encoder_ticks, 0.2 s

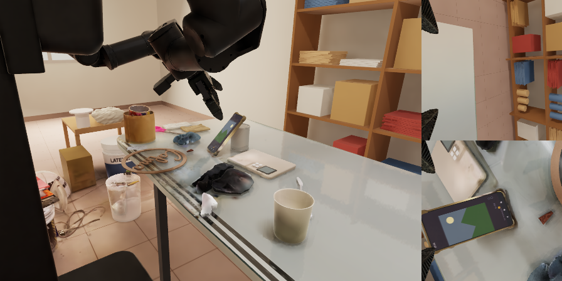R joints -32 -29 83 -111 94 28 89, 374 -61 129, 55 -15 -82, 52 83 20, 95. L joints -9 10 -1 -103 7 53 -7, 583 230 152, 79 -13 -60, -14 -99 3, 95. Camera -172 -722 340, 57 76 -32, 80 -60 1
1689,1719,2990,780,3119,2367,3066,95,1949,2157,2033,874,2128,2654,1973,95

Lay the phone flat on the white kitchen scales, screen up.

1647,1779,3030,834,3110,2275,3103,95,1949,2157,2033,874,2128,2654,1973,95
